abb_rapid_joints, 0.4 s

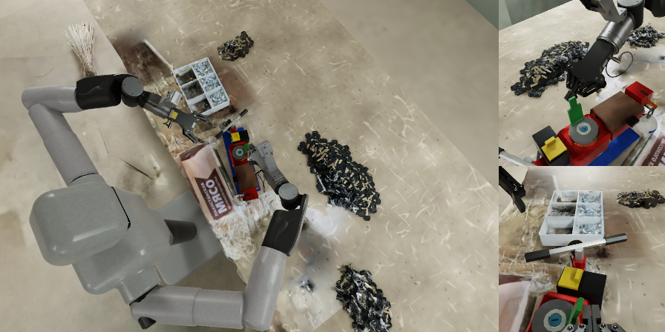R joints 100 36 -110 -74 84 6 49, 516 33 173, 7 90 -43, 100 -9 -3, 0. L joints -83 91 72 -126 -85 39 -25, 399 163 218, 49 -69 -53, -81 -58 0, 69. Camera 336 -203 1046, 15 20 -97, 83 -56 1
T_ROB_R: MoveAbsJ [100.2,36.1,-110.0,-74.0,84.2,6.0,48.6], vmax, fine, tool0;
T_ROB_R: g_MoveTo 0.0;
T_ROB_L: MoveAbsJ [-83.3,91.2,71.8,-126.2,-84.5,38.8,-25.2], vmax, fine, tool0;
T_ROB_L: g_MoveTo 69.1;

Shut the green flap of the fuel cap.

T_ROB_R: MoveAbsJ [99.9,42.1,-106.2,-88.8,82.8,10.1,39.9], vmax, fine, tool0;
T_ROB_L: g_MoveTo 70.4;
